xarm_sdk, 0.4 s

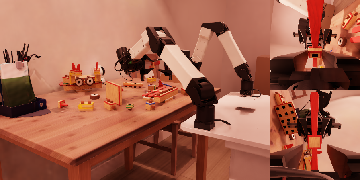R 428 -117 166, 44 90 6, 18 -15 97, 49. L 444 -76 168, -29 -95 -9, -19 15 -97, 31. Camera -296 1139 334, 56 -80 -21, -82 -58 0
right.set_servo_cartesian([428.3, -117.0, 165.8, 86.6, -13.5, 154.6])
right.set_gripper_position(477)
left.set_servo_cartesian([444.3, -76.4, 168.0, -95.1, -12.9, 164.4])
left.set_gripper_position(301)

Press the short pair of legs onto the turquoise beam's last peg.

right.set_servo_cartesian([434.1, -105.1, 166.5, 86.7, -13.5, 154.6])
right.set_gripper_position(483)
left.set_servo_cartesian([444.3, -76.4, 168.3, -95.1, -12.9, 164.4])
left.set_gripper_position(177)
